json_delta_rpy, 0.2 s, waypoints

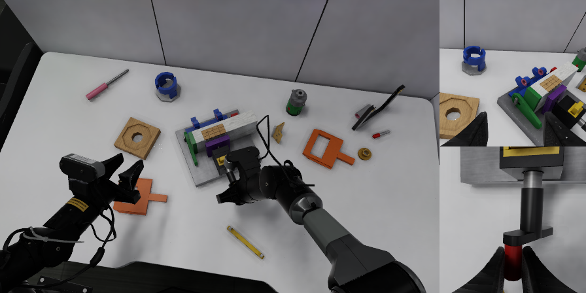R 313 -49 77, 9 36 -93, 50 -82 -27, 13. L 301 179 215, 86 -28 -42, -21 -96 21, 44. Camera 101 -46 870, 38 6 -92, 16 -99 0

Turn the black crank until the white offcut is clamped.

{"right": {"position": {"x": 1.4, "y": -2.3, "z": 2.0}, "rotation": {"roll": -0.2, "pitch": -0.2, "yaw": -0.1}, "grip": 0.00}, "left": {"grip": 0.43}}
